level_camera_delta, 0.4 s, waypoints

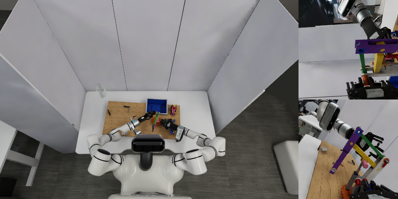R 133 1310 528, -82 25 51, 29 -58 76, 20. L 57 1236 566, 86 -2 50, 1 100 3, 22. Camera 1510, 2 87 48, 100 -2 0

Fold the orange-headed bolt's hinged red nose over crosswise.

R509497492500500500499 L488502494499501500499
